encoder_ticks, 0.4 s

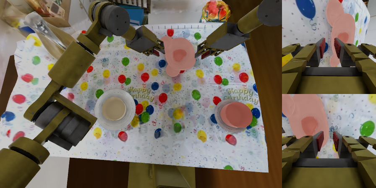R joints -29 103 -141 45 42 -82 -133, 629 -121 70, 13 21 -97, -4 -98 -21, 25. L joints -141 -99 128 -53 -44 71 -44, 649 68 58, 19 -53 -82, 11 -82 56, 24. Camera 292 105 621, 24 8 -97, 6 -100 -7
1723,3214,438,2554,2526,1110,529,25,442,922,3503,1446,1550,2857,1549,24

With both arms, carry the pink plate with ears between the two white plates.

1731,3213,423,2543,2542,1117,531,27,439,920,3504,1444,1550,2857,1548,26
